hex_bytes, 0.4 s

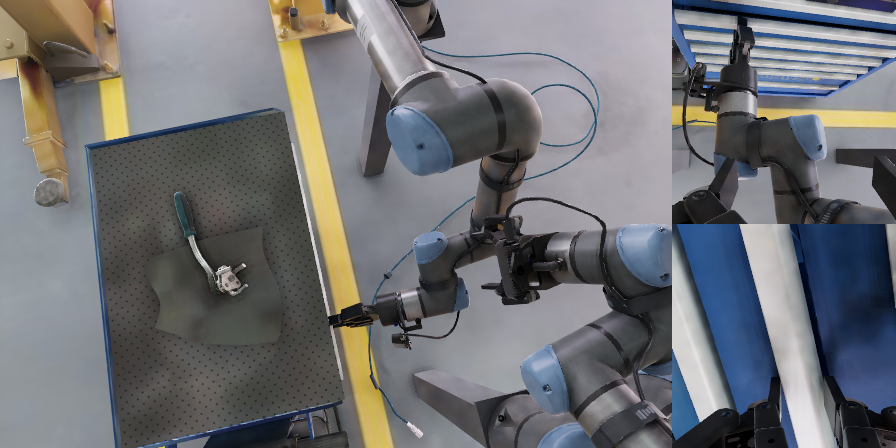R -8 1133 29, -96 19 -21, -23 -96 17, 31. L 257 820 129, -43 90 11, -21 -22 95, 88. Camera 995, 0 97 23, 100 0 0

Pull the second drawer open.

7F77C66D8800800800AC2800800800800800800000
